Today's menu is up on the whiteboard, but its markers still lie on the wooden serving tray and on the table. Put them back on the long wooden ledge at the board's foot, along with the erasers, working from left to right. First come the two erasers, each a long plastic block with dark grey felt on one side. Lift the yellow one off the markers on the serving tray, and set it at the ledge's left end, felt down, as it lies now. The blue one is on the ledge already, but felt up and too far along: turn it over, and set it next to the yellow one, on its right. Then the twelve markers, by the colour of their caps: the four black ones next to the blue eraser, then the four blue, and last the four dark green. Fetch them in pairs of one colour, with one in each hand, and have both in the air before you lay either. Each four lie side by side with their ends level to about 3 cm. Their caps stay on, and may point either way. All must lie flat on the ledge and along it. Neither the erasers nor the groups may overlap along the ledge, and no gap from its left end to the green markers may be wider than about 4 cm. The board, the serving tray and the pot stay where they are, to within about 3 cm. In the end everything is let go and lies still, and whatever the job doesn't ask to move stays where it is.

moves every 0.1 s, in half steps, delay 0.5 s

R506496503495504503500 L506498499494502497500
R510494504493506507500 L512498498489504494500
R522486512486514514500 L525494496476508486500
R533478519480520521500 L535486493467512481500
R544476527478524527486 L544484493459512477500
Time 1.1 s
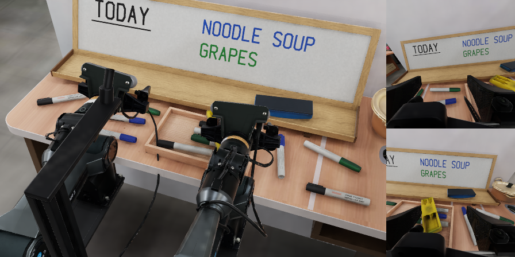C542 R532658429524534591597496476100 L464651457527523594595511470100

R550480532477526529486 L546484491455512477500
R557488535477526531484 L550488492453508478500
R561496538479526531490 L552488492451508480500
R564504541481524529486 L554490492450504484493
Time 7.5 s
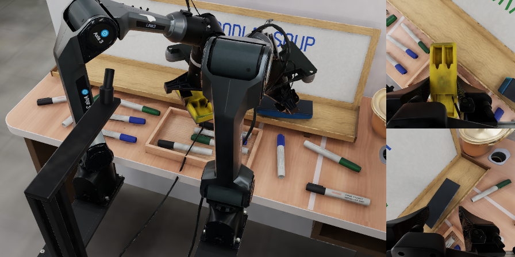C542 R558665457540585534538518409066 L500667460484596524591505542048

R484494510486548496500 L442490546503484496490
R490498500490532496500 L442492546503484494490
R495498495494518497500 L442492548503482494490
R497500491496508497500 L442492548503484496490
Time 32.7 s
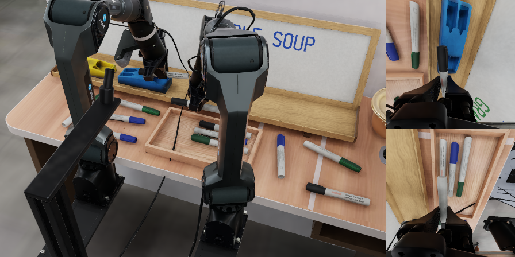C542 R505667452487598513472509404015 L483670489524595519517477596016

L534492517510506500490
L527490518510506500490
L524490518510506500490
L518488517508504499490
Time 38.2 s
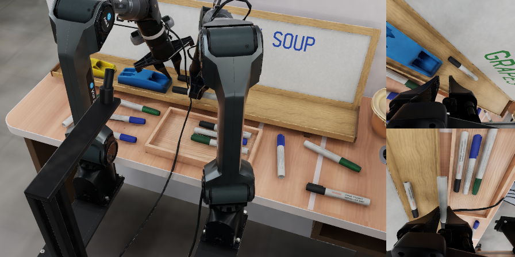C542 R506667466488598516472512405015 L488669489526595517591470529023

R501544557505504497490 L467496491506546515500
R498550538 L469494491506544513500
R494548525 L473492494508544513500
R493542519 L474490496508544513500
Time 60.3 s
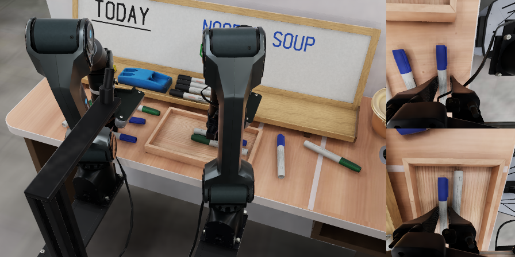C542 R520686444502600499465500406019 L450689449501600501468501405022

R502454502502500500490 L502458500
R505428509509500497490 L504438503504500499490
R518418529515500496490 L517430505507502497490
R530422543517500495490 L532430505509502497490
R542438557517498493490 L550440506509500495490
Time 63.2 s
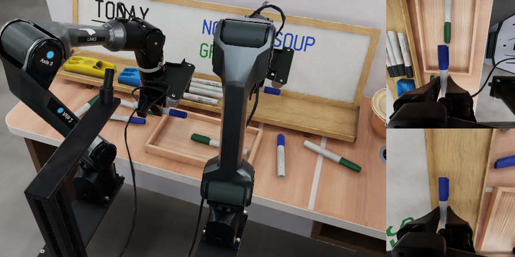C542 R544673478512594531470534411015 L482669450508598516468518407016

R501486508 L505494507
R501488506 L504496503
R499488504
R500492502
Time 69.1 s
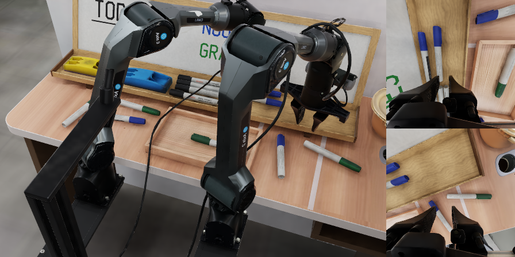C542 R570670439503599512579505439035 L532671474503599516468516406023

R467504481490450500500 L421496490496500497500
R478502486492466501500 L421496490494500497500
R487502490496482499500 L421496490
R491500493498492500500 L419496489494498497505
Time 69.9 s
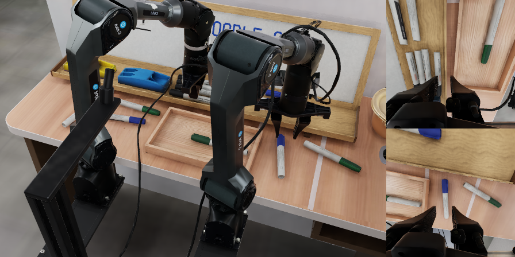C542 R557671433497600502599503484035 L502671471501600510471510405028

L421498488496500497500
L421498488496500497500
L421500490494500499500
L425500488
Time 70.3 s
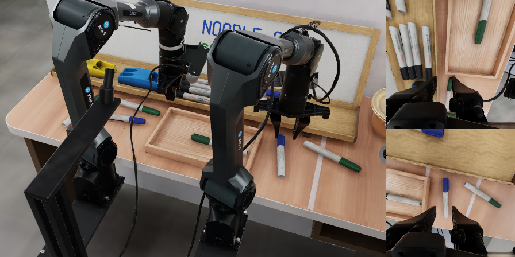C542 R557671432498600501599503486035 L489671470500600508473508404033

L435498488496500499500
L449498488
L459498490496500497500
L467498489
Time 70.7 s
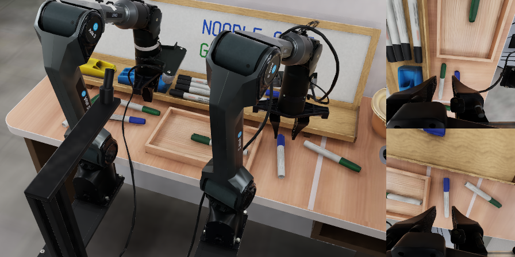C542 R556671432498600501599503487035 L473671469500600506475505403034

L473498490494500497500
L480498489
L488498488
L490498488
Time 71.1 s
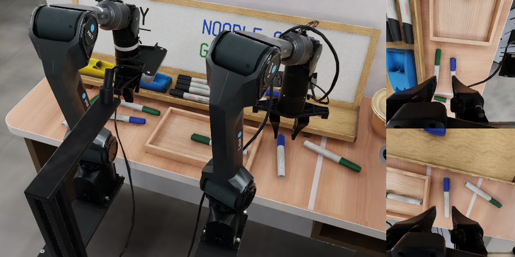C542 R556671432498600501599503487035 L462671468500600505476505403034

L488498488494500499500
L486498488494498499500
L486498488494498499500
L491498491
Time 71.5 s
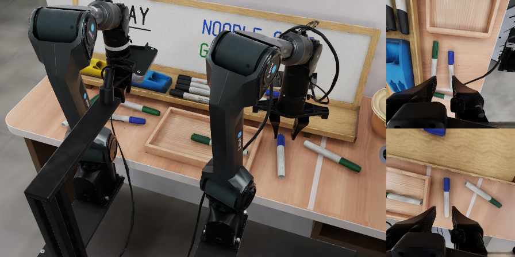C542 R556671432498600501599503487035 L457671468500600504476504403034

L495498491
L499498492
L502498490
L502498490
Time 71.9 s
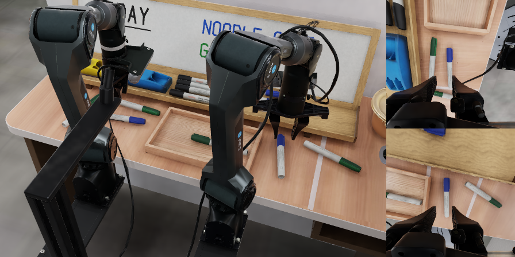C542 R556671432498600501599503487035 L455672468500600503477503403034

L502498490
L501498492
L503498496
hold
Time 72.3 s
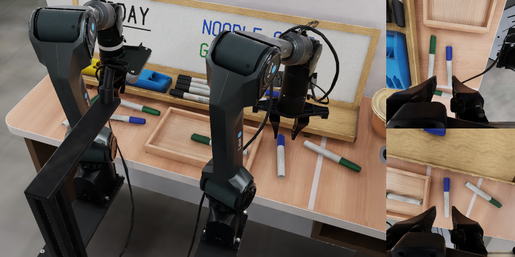C542 R556671432498600501599503487035 L454672468500600503478503403034

hold
hold
hold
R500512498 L500510498
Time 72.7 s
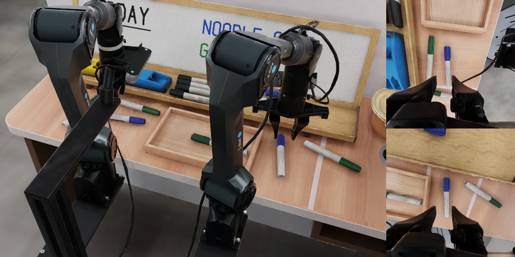C542 R556671432498600501599503487035 L454671467500600501477501403034

R501524496 L501522494501500504500
R501548496 L499546492503498509500
R502570498500498498500 L499564496506496513500
R504576503 L498568502506496511500
R505570505 L495566507505498509500
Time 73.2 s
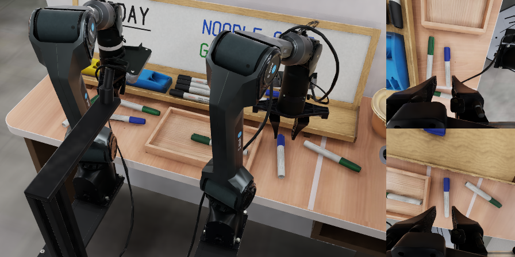C542 R556671432498600501599503487035 L454671466500600501477501403034

R507556507 L496554510503500505500
R507546507 L497544508
R507530507502500498491 L499528506502502502492
R505518507502500500491 L499518506502502502492
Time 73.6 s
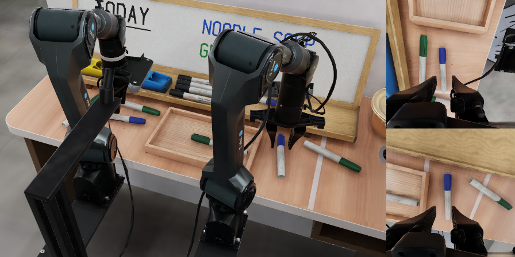C542 R554679430496600499599503488035 L454678463497600500479500402034

R505510505502500500495 L499510506
R503508505 L499510504
R503508505 L500508502
R503508505 L500508502
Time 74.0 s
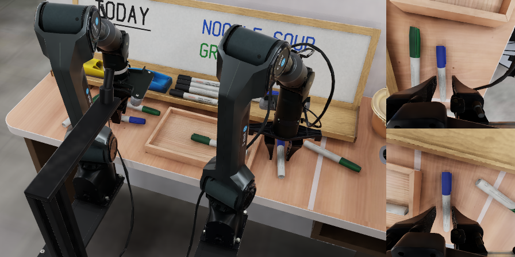C542 R555687430497600499599503488034 L453686464495600502480501402033

R501508504502500500473 L500508502500502502472
R502506502502500500473 L500508502500502502472
R500504500500500500485 L500506502500500502485
R500502500500500500485 L500506502500500502486
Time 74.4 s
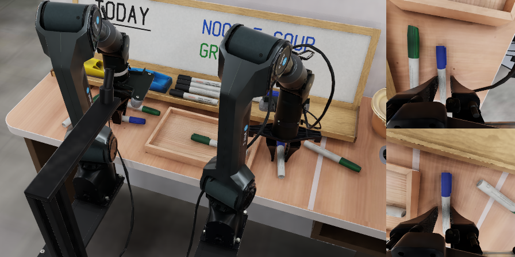C542 R555688430497600499599503489027 L454687464495600502480501402028

R500492500500502500485 L500494500500500502486
R500480500 L498484500
R500464500500490500490 L502458500500502500490
R502448500502480498490 L508434503
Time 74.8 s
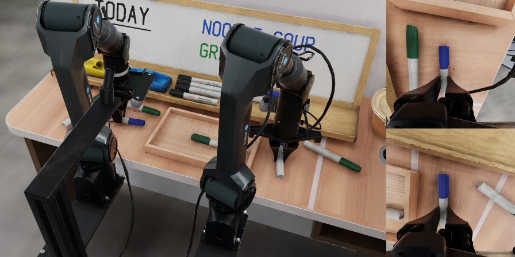C542 R555689430497600500599503490015 L453687464495600502480501402015

R500442500502466498490 L527424506505504497490
R496446497502458498490 L546428505505504497490
R493450491500452500490 L564444506503502494490
R492452489500452500490 L576454506503500494490
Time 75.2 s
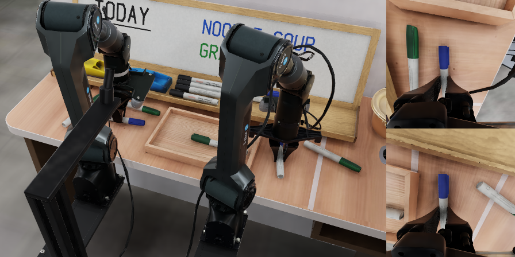C542 R555689430497600500599503490015 L453687464494600502480501402015

R490454486500450500490 L582468507503500492490
R488456484502452498490 L584476505503500492490
R487458480502450498490 L586484505503500494490
R483460477502450500490 L586488505503500494490
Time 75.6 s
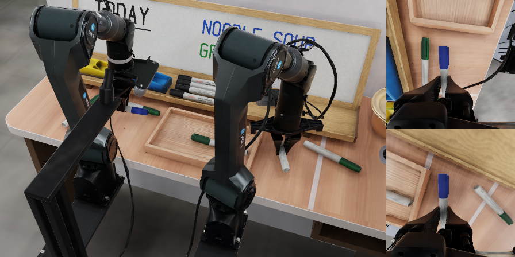C542 R555682430497600500600503509015 L458677465494600503476502403015

R482468473500452500490 L588490506501500494490
R480474473498452500490 L586490507503500494490
R480478473498452502490 L588490508503500494490
R480478475498452502490 L588490506503500492490
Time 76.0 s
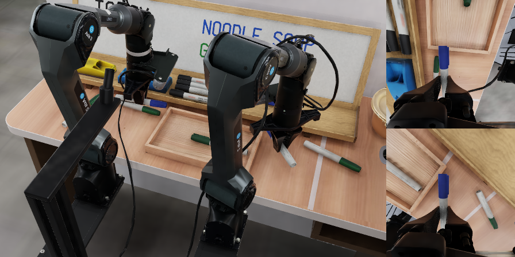C542 R553677428497600499594503533015 L469673466496600506475504403015

R482480475500450500490 L588490508503500492490
R483482477500452500490 L588490508503500494490
R485486479500450500490 L588490508503500492490
R485486479498452502490 L588488508503500494490
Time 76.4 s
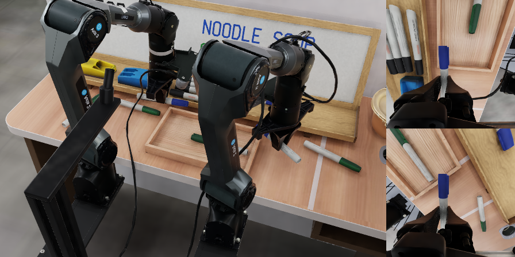C542 R551672425498600500580502560015 L484673467498600507473506404015

R485488481498452502490 L586488507503500494490
R487488482500452502490 L586488507503502494490
R488490486500468502490 L584488505503502494490
R491492491500484502490 L584488505
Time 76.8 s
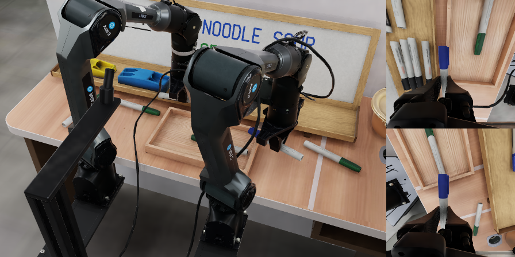C542 R549670422498600500559501580015 L498673468500600509472509405015

R493492493 L584488507503502494490
R493492493 L584488507503502494490
R493492493 L578488506503502494490
R493492493 L568488505
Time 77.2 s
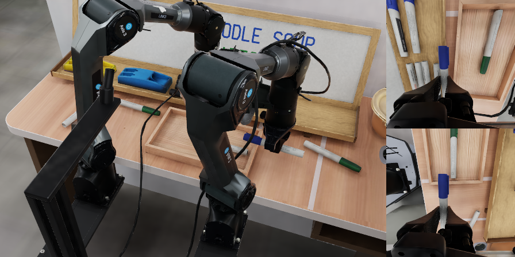C542 R548669420498600499535501593015 L513672469503599510470511405015

R495494495 L554488504
R496496497 L544486505503502496490
L536486504
L532486503
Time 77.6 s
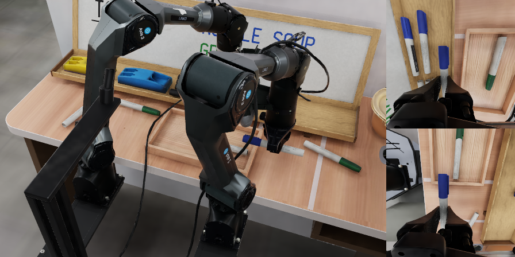C542 R547669419498600499531501595015 L526673470505599511469513406015

L528486504
L518488503
L516488502503500496490
L518486503
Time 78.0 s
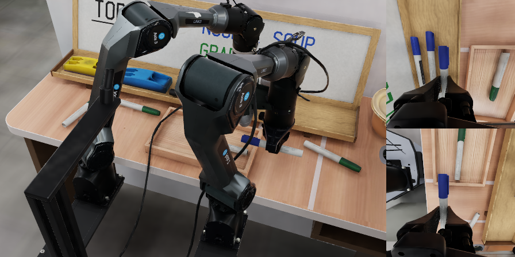C542 R546668419497600499532502595015 L535673470506599512468513406015

L522486503505502497490
L522486503505502497490
L516486502
L510486504
